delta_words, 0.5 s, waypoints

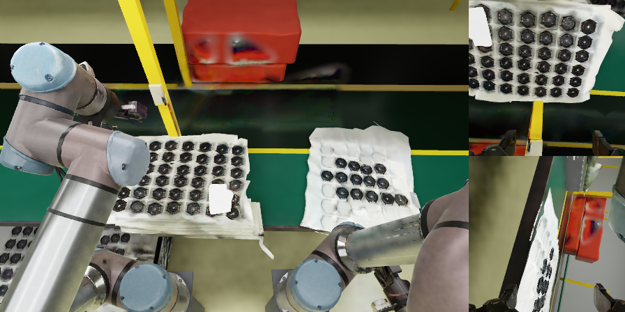R 425 877 243, -20 23 95, -21 -96 18, 87. L -296 522 481, -2 88 48, -100 -1 -2, 87. Camera 953, -1 82 57, 100 1 0

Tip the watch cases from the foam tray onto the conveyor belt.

R right 16 down 70 away 24 tipaway 12 cw 11 tipleft 11
